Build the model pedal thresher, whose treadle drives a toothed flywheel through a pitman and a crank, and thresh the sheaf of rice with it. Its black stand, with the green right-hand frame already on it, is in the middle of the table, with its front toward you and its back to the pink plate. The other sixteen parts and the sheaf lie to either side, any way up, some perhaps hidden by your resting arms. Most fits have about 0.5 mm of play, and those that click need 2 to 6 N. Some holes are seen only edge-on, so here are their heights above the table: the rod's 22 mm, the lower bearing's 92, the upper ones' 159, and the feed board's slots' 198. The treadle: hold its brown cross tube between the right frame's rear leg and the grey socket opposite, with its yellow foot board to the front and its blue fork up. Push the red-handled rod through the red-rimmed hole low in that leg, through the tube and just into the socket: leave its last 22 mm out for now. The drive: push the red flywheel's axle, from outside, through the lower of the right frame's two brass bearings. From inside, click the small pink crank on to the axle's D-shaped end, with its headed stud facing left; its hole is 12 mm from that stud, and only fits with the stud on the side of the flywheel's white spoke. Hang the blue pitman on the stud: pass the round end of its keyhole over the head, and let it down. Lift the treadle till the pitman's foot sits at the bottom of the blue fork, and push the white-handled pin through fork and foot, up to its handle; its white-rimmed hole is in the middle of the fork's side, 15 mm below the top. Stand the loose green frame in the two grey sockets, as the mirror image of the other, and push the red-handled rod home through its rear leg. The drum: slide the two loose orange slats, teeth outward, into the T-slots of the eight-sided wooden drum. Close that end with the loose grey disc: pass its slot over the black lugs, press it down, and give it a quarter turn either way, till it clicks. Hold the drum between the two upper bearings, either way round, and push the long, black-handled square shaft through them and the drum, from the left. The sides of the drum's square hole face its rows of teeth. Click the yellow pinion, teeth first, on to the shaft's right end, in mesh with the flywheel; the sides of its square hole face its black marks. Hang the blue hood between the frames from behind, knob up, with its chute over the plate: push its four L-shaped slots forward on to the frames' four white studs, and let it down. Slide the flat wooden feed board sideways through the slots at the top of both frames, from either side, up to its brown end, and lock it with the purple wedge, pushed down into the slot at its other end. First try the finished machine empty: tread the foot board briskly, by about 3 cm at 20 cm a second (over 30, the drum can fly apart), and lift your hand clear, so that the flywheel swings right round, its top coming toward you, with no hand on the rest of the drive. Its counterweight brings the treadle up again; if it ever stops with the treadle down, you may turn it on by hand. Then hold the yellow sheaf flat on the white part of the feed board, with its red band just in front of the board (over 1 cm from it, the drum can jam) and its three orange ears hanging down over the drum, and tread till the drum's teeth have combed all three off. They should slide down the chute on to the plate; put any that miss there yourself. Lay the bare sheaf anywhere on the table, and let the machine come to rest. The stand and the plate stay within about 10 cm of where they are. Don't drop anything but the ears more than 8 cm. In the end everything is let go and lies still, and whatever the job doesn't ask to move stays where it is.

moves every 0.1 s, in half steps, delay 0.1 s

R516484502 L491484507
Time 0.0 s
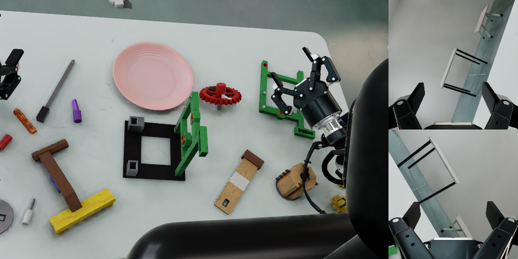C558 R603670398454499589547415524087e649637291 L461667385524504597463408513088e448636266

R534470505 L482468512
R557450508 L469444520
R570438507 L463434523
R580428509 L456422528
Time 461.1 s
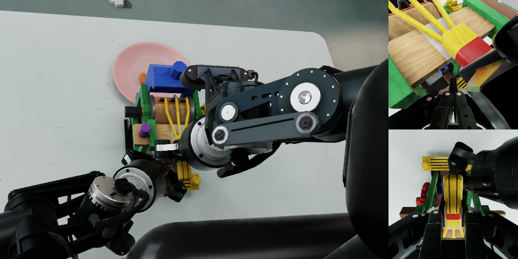C558 R540661325497596528401500489022e581550299 L540682331548567556419509557000e452638272

hold
hold
hold
hold
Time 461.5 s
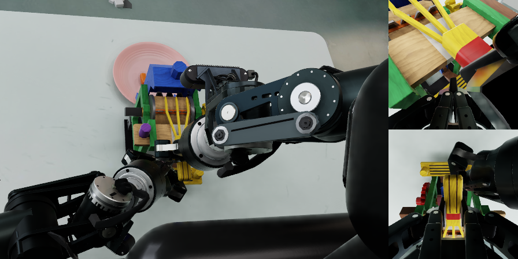C558 R540661325497596528401500489022e581550299 L540682331548567556419509557000e452638272

hold
hold
hold
hold
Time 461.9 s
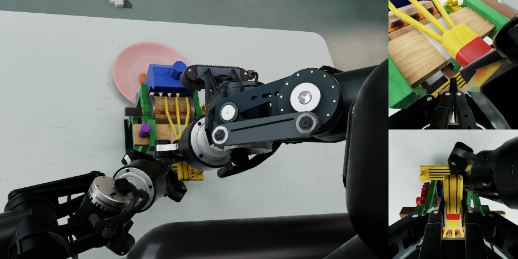C558 R540661325497596528401500489022e581550299 L540682331548567556419509557000e452638272

hold
hold
hold
hold
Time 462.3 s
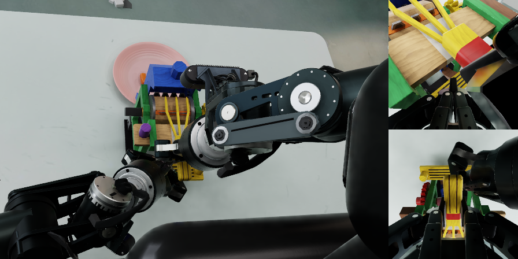C558 R540661325497596528401500489022e581550299 L540682331548567556419509557000e452638271

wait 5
R503478490 L488496482496502497540
R505458480 L478492467493504495540
R518460486500510502490 L460492456489502494540
R537472493499518504490 L446494454488500496521
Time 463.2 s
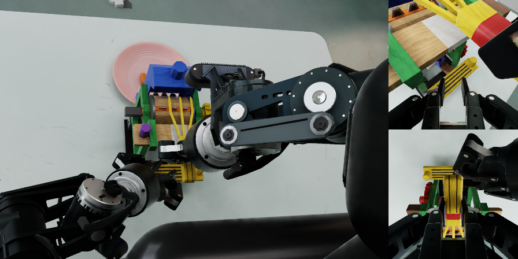C558 R542656322498596527400500491022e584547297 L537680325551568552420515559042e447634268

R535482497499516504490 L452498465490500499508e453448477
R544488500501516504490 L448500481494498503500e458444484
R562492502504520503490 L439494492497498506500
R570494501502522502490 L432494493497496506500
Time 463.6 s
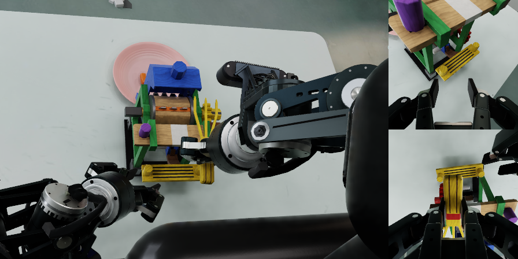C558 R553653322500596528400498504022e592543296 L526679320550571549420517557049e438624263

R566502505500522502490 L443486504503496504500
R567510509499524504490 L451480516507498505500
R565514509499524504490 L459478519510500503500
R558528518497524504490 L471476518512500502500
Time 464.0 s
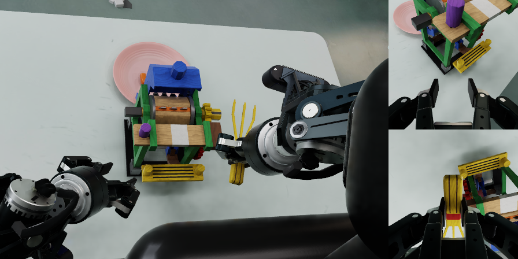C558 R566654323502596528402496520022e599542297 L516676322547570553419512557049e433615258

R549542529495524505490 L484478514510500501500
R542546530496524503490 L490480511508502501500e494476499
R536550531496522501490 L495488507e496482501
R531554537498518502490 L498496502
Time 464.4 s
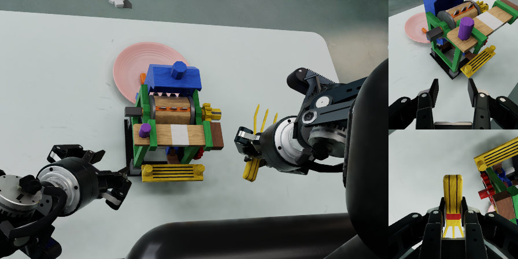C558 R575663329504597525407494536022e603546304 L513672325547568557419508558049e432611257

R531556539498516502490
R532558535498516500490
R532560533498514498490
R532560533498512498490
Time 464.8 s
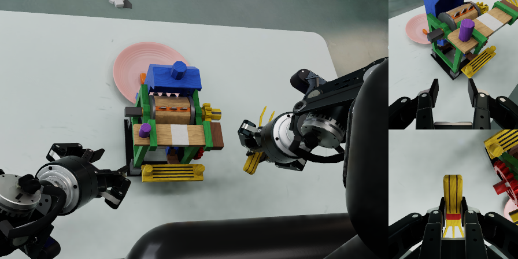C558 R581674337506597523411494546022e603554313 L513672325547568556419508558049e431610257

R532560531501510496490
R535562527501508496490
R535560523501506496490e513558536
R537562521501506494490e518560535
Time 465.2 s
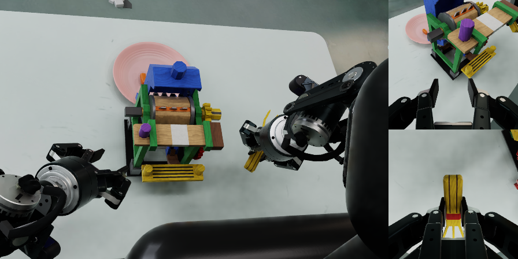C558 R588686343509597524414496550022e603565320 L513672325547568556419508558049e431610257

R538564519499506494490
R536560517499504494490
R519534509
R514530504
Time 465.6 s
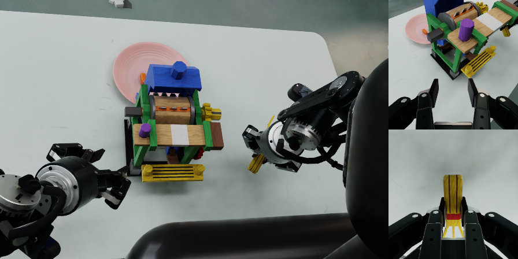C558 R594696346514596523415500553022e605574325 L513672325547568556419508558049e431610257

R515534508502500498490e515534512
R520536505e515538512
R516528502
R509518505
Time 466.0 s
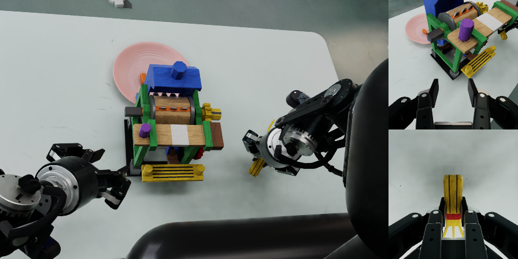C558 R597702347514596524415500553022e606580326 L513672325547568556419508558049e431610257

R506516503500502498490
R502516502
R502516500
R502516502e512520504
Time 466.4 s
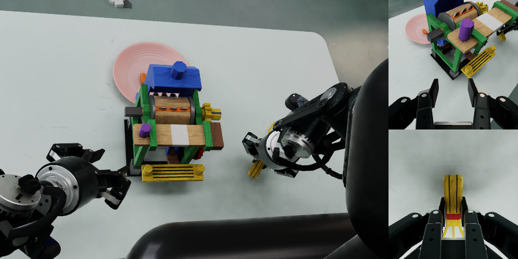C558 R597705347515596523416500554022e606583327 L513672325547568556419508558049e431610257

R502516502e514520504
R502516500
R502510502
R499504504
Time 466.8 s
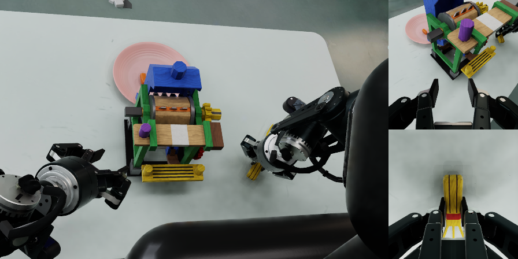C558 R598708347515596523416500554022e607586328 L513672325547568556419508558049e431610257

hold
hold
hold
R498508502
R500514502498498500490
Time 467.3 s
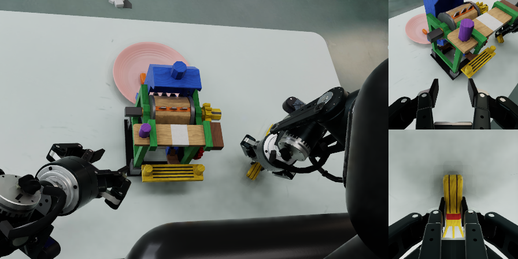C558 R598708348515596524416500554022e607586328 L513672325547568556419508558049e431610257

R500510500
R502506500
R502508500
R502506500
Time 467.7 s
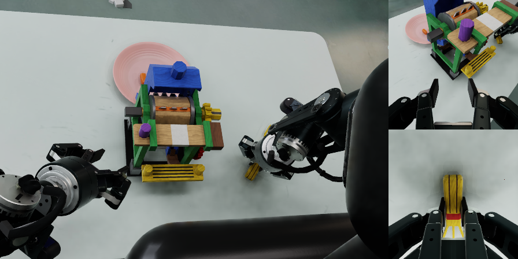C558 R598710348515596523415501553022e607588328 L513672325547568556419508558049e431610257

Re510506501
Re510504501
hold
hold
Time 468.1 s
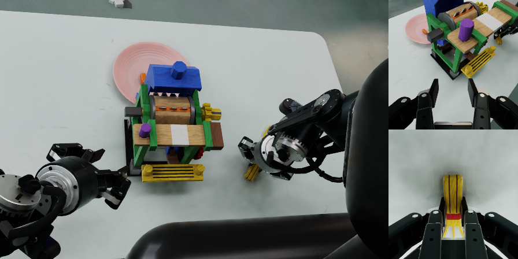C558 R597710348515596523415501553022e608589328 L513672325547568556419508558049e431610257

hold
R502500500500500500518
R500500500500500500518
R500500500500500500514
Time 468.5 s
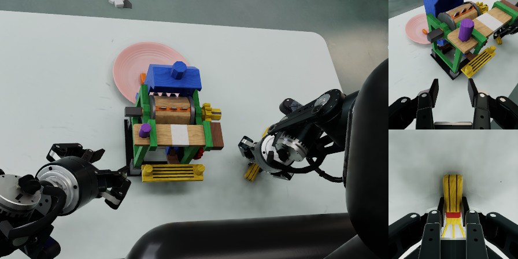C558 R598710348515596523415501553036e608589328 L513672325547568556419508558049e431610257

hold
hold
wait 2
R497480496
R493458489
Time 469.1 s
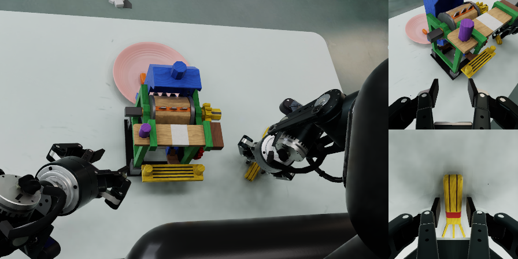C558 R598709347515596523415501553038e608587328 L513672325547568556419508558049e431610257

R491448491
R491448491
R495468495
R496488499
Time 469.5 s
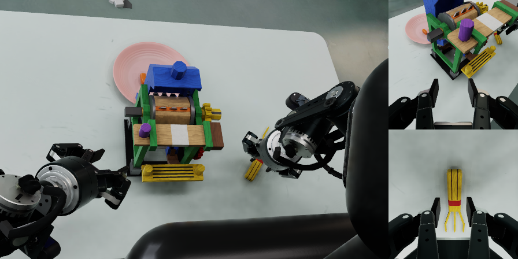C558 R596700345515596523415501553038e609580327 L513672325547568556419508558049e431610257

hold
hold
L493514509502508500500
L486528516506514501500
L480540528508520503500
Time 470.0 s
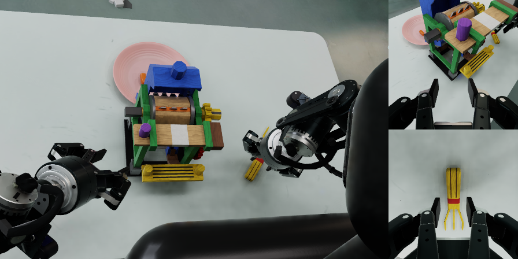C558 R596700345515596523415501553038e609579326 L513674326551566555423507563049e432610258

L488542531506528501500
L497536538506532499500
L505530541506534497500
L515528538504534499500
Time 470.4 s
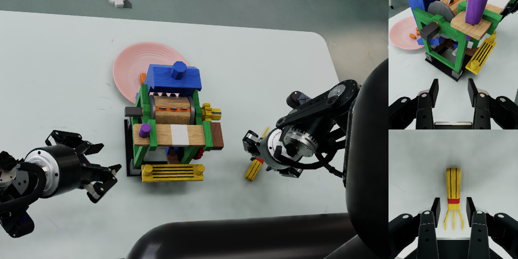C558 R596700345515596523415501553038e609579326 L513681332564563544440505580049e433612263

L519530537504534501500
L524532531504536503500
L524538530501534504500
L524544519501534506500
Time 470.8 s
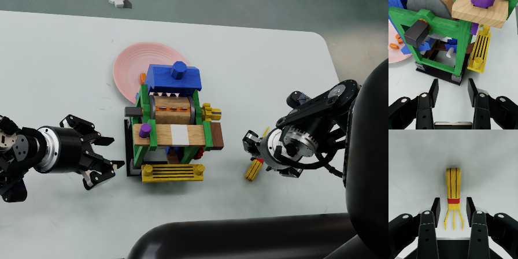C558 R596700345515596523415501553038e609579326 L517689337572564527463503593049e439617274

L522550513503534510500
L518550504500530512500
L516544500501526510500e541496558
L508526501501516506500e526484544
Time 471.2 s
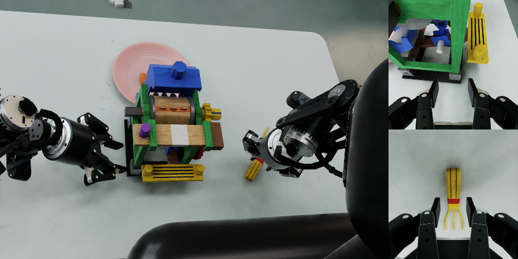C558 R596700345515596523415501553038e609579326 L520699336572569511484501599049e447621284

L509520505501508504500
L515520508502504502500
L518522502
L514518502500502502500e519494523
